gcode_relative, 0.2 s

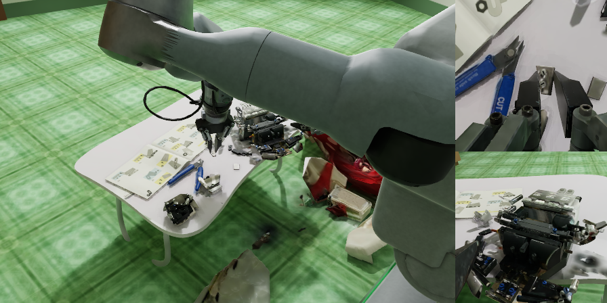R 416 -199 107, 95 16 -28, 16 -99 -2, 101. L 525 18 54, 22 -13 -97, -49 -87 0, 13. Camera -119 642 716, 55 -58 -60, -72 -69 0

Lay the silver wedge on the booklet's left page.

T2 G91 G1 X0.6 Y0.6 Z0.3 A0.0 B0.0 C0.0 S0.0
